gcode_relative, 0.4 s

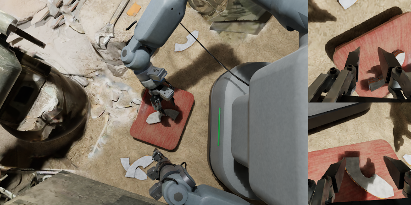R 246 -63 172, -46 58 -67, 57 77 28, 62. L 288 127 129, 20 -25 -95, 72 -62 32, 27. Camera 301 -15 1058, 2 -9 -100, -100 -5 -1

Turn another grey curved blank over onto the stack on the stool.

T1 G91 G1 X-0.9 Y-1.3 Z-1.4 A-0.4 B0.3 C-0.2 S63.5
T2 G91 G1 X44.5 Y60.5 Z-35.0 A24.2 B-5.6 C-5.5 S70.1
